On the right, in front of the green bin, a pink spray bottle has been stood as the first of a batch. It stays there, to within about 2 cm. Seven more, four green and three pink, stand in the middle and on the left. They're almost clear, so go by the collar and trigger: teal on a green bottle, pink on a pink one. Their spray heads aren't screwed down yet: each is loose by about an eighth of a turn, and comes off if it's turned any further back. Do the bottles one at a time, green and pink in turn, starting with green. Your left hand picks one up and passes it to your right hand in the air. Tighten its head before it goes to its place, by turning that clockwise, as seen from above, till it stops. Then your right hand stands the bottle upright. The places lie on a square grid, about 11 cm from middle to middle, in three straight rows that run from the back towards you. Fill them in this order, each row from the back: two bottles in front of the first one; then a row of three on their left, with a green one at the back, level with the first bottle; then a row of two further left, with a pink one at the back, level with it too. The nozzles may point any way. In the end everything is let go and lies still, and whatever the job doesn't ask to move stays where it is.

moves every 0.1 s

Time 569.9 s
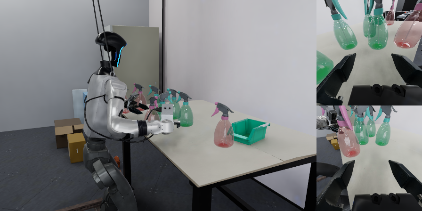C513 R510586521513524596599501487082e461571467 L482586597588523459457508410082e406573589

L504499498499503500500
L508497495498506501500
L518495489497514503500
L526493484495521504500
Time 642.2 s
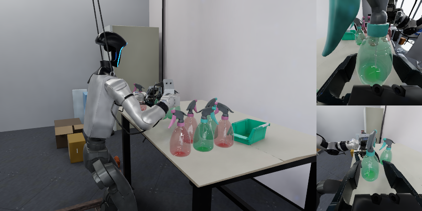C513 R505559559478508597598502521051e487568483 L503571570555514418417498444074e434573596

L502498499
L502498499
L501499499
L501499499
L501499499
L501499499
L501499499
L501499499
L501498499
L501499499
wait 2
R498501505
R497502511
R494504522500500499500
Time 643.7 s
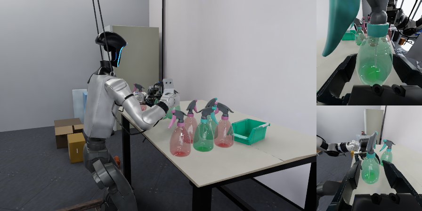C513 R504559561478506597598502522051e488568485 L504571569555514418417498444074e435573595

R492506530
R493506529
R494507525
R496506518
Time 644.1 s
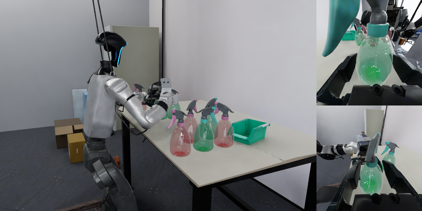C513 R502559571478506597598501522051e489570491 L504571569555514418417498444074e435573595

R496505514
R498504507499500499460
R499503504499500499460
R499502501500500499462
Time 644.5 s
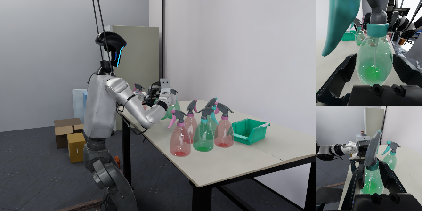C513 R501560573478507597598502522030e490570493 L504571569555514418417498444074e435573595

R499501501500500499470
R499501501500500499471
R499501501500500499470
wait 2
R499500501500504500490 L500500500500495500490
R500499501500508500490 L501501500500491500490
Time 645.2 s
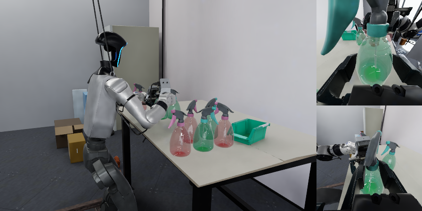C513 R502560573481507598598501519030e489570493 L504571570558514420419498441074e434573595

R499499501500513500490 L500500500500485500490
R501498500501516500490 L501499500500482500490
R500498500501517500490 L500498500500480500490
R501497500501518500490 L501498501500480500490
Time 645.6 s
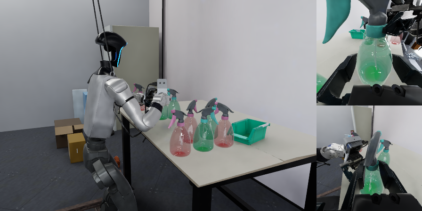C513 R502561573500507600600501500030e486574492 L505571570574513434433497425073e427576592

R500497500501516500490 L501499501500482500490
R500498500501514500490 L500500502500484500490
R500498500501510500490 L500501502501488500490
R500499500500508500490 L500502501501490501490
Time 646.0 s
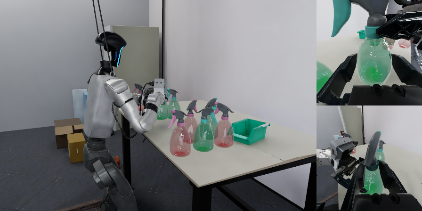C513 R503560573516507598599502484030e482576493 L505570570584512447447498415072e423578589

R499499500500507499490 L500503501501492501490
R499501500500506500490 L499504501500493502490
R499501500500505500490 L499504501500494502490
R499501500500504500490 L499505502500493502490
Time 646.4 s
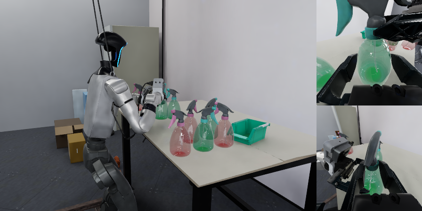C513 R503560573522508597597501477030e481577494 L505570570587512453452498412071e422579587

L499505501501495501490
R498500500 L499506501501497502490
L500506502
R498500501 L500506502
